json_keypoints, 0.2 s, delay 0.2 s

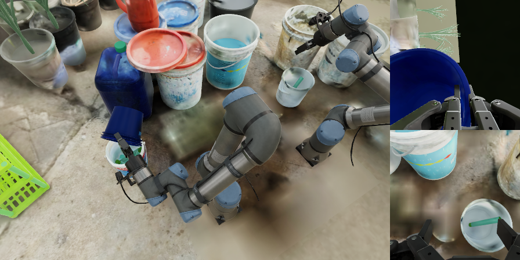R 369 -355 436, 48 2 -88, 2 -100 -1, 87. L 391 612 383, 94 12 31, -31 -6 95, 11. Camera -205 583 1249, 46 -26 -85, -50 -87 0
{"right": {"points": [311.4, -358.1, 541.1, 367.7, -301.9, 436.5, 369.7, -409.0, 435.0]}, "left": {"points": [278.3, 598.3, 345.6, 386.8, 611.4, 397.5, 396.2, 613.3, 368.4]}}

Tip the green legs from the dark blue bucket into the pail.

{"left": {"points": [276.7, 590.2, 390.3, 395.0, 592.6, 412.8, 396.9, 596.8, 393.2]}}
